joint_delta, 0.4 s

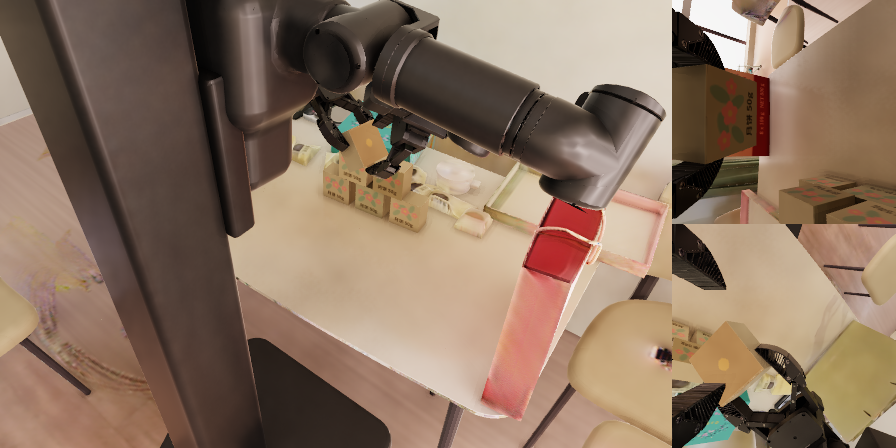R joints -2 -82 32 -143 1 4 36, 261 -82 324, 12 71 -69, 76 38 53, 99. L joints -80 54 -105 -120 -123 -18 26, 308 -19 296, -13 -79 -61, 99 -9 -9, 86. Camera -519 -587 905, 61 47 -65, 61 -79 0

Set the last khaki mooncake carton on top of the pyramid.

R495537501487472591516499 L501507559462657366341497
